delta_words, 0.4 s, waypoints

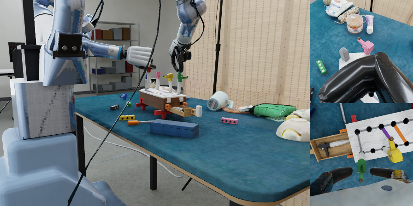R 102 69 1116, -6 100 0, -25 -1 97, 30, tips -7 95 117, -23 117 144, -25 79 89, -39 79 74, -58 82 68. L -27 63 1236, 32 63 71, 92 -1 -40, 19, tips 2 98 118, 24 114 143, 24 77 86, 39 75 74, 56 75 66. Camera 266, 0 18 98, 100 0 0

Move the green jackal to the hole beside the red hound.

R right 0 open 6t500501499i500500500 L right 3 down 2 away 3 tipaway 0 close 19t500500500i500500500m500500500
